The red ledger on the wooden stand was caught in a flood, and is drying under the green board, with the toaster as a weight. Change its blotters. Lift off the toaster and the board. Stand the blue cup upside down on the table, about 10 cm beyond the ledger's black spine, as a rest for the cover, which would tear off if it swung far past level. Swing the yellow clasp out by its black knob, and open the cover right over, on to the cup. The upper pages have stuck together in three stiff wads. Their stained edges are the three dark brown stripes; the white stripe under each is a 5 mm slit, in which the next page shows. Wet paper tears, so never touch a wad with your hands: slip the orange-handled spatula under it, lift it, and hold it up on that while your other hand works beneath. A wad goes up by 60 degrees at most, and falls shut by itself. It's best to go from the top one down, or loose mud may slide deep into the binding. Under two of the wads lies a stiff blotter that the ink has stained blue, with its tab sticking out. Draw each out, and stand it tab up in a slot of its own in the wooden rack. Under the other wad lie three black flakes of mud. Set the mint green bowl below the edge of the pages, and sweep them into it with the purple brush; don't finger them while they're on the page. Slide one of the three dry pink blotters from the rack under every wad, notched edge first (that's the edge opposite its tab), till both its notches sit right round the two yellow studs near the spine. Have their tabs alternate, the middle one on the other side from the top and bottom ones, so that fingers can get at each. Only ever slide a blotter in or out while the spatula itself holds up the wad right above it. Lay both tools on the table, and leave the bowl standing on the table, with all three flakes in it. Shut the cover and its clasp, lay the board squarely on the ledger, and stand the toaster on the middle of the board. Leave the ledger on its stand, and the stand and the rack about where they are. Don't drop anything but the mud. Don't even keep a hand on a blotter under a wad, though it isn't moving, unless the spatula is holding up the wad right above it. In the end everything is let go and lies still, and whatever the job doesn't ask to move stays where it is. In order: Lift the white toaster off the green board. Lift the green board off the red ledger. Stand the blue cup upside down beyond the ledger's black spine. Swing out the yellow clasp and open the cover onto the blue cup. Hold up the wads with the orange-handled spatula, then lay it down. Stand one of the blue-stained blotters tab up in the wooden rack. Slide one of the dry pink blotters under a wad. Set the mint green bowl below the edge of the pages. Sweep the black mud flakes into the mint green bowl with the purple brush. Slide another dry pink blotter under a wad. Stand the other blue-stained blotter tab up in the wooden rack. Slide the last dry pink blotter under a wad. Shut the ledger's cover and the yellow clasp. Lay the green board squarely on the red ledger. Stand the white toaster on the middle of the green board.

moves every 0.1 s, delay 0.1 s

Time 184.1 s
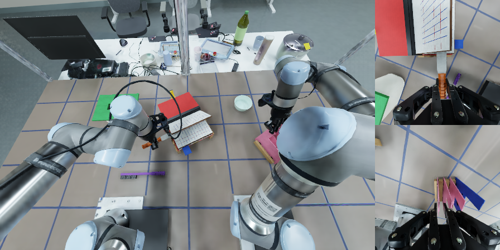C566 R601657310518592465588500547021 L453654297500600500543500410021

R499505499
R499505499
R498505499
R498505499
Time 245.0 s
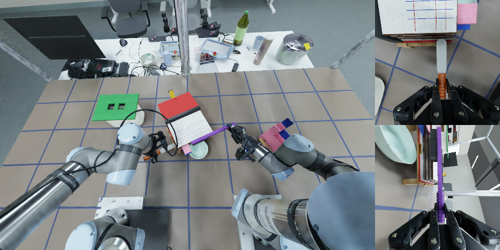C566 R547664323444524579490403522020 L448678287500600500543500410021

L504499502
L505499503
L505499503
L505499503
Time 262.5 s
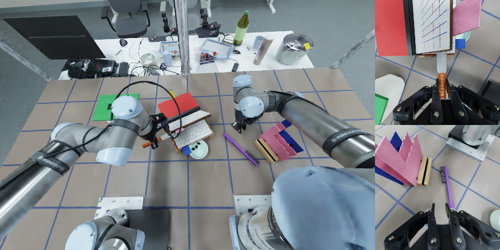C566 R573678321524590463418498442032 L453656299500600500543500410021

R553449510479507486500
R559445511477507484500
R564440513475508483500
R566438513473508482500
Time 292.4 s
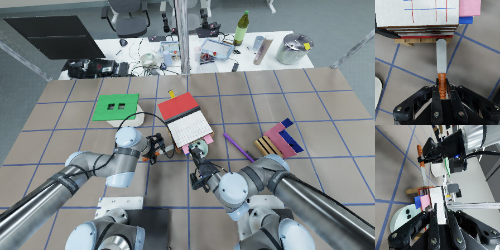C566 R495659290449535578497408540021 L445681286502600501543500410021

R504512470503510488500
R505509471504509489500
R506506474504508490500
R506503477504507492500
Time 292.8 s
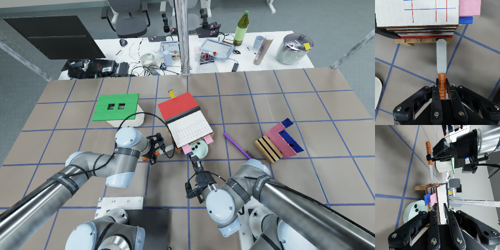C566 R496662282460538583491408538021 L445681286502600501543500410021

R505501481504506494500
R504500486503504496500
R502500492502503497500
R501500496
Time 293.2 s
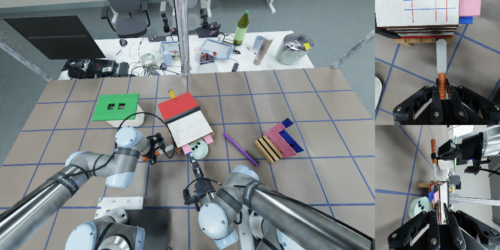C566 R497663277467538586487407536021 L445681286502600501543500410021

hold
hold
hold
hold
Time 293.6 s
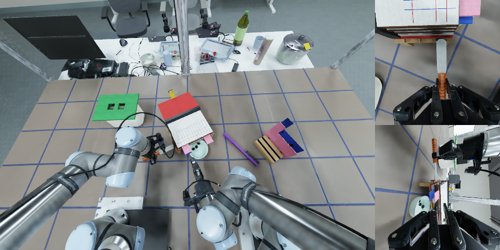C566 R498663276468538587486407535021 L445681286502600501543500410021

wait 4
L501500500
L502500501
L503500501
L503500502
L503500502
L504500503
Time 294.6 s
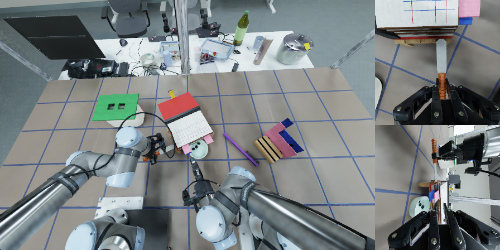C566 R497663277468538587487407535021 L446681286502600501543500410021

L504500503
L503500502
L503500502
L503500502
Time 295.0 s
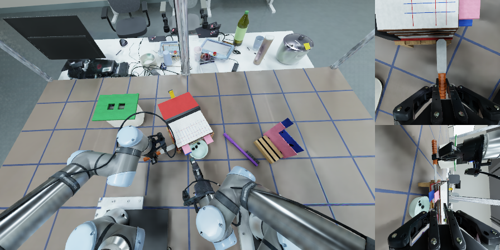C566 R497663277468538587487407535021 L447681286502600501543500410021

L503500502
L503500502
L504500503
L504500503
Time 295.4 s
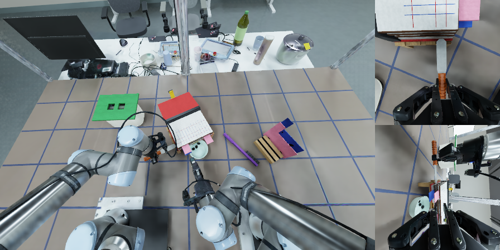C566 R497663277468538587487407535021 L448681287502600501543500410021

L504500503
L503500502
L503500502
L503500502
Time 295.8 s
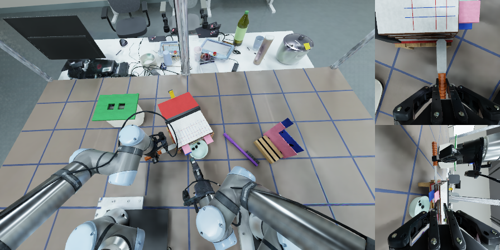C566 R497663277468538587487407535021 L448681287502600501543500410021

L504501502
L504501503
L504501503
L504500503
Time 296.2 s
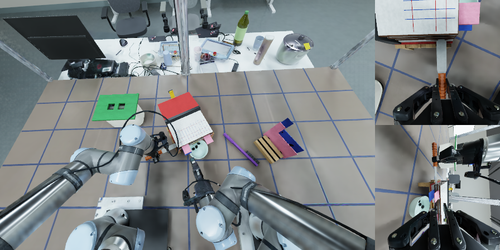C566 R497663277468538587487407535021 L449681288502600501543500410021

L504500502
L503500502
L503500502
L503500502
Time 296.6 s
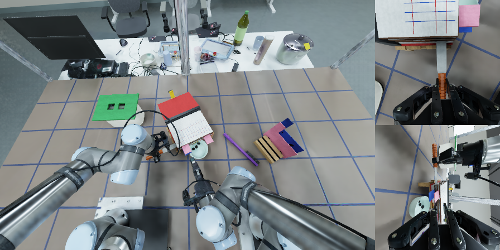C566 R497663277468538587487407535021 L450681288502600501543500410021

L504500502
L504500503
L504500503
L504500503
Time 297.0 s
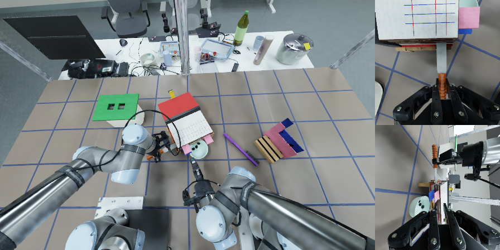C566 R497663277468538587487407535021 L451681288502600501543500410021

L504500502
L503501502
L502501502
L502501501
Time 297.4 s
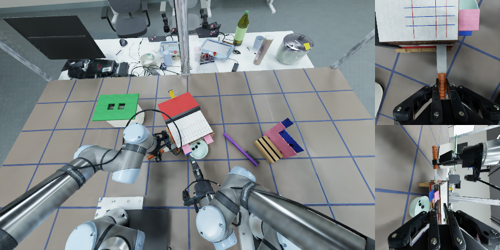C566 R497663277468538587487407535021 L452681289502600501543500410021

L501500501
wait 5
R498505502504503501500 L500499500
R496510504507506502500 L500497500
R494515505510508503500 L500495500
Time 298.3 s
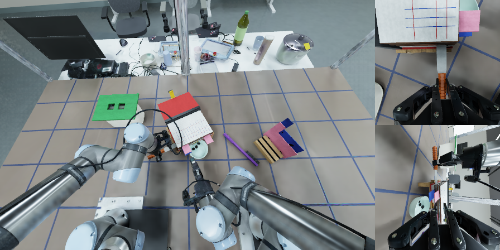C566 R497663277468537587487407535021 L452681289501600501543500410021

R495514504509507502500 L500496500
R495515504510508502500 L502490501
R495516504511509502500 L503486502
R494517505512510502500 L505481504
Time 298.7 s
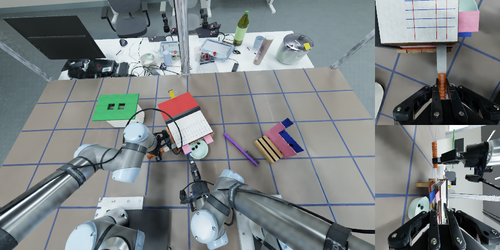C566 R496667278473529592491404528021 L452680289501600500543500410021

R495515505510509502500 L505483504
R494515505511509503500 L506482505
R494515505511509503500 L506482506
R494516505511510503500 L506481507
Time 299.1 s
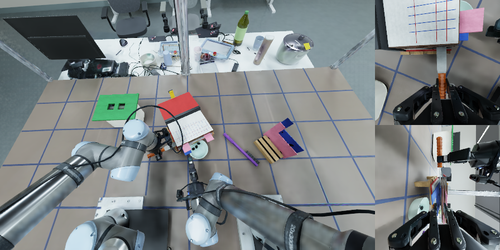C566 R494670279480520596494402519021 L453676290501600500543500410021

R495515505511509502500 L506482507
R495514505510509502500 L505483507
R495513504509508502500 L503484507
R496512504508507502500 L501485507
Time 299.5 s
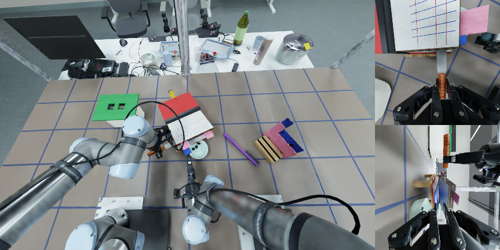C566 R493674280487511599497401511021 L455672292501600500543500410021

R496512504508507502500 L500486506
R496511503507506502500 L500487506
R497510503507506501500 L499488506
R497508502505505501500 L499490505
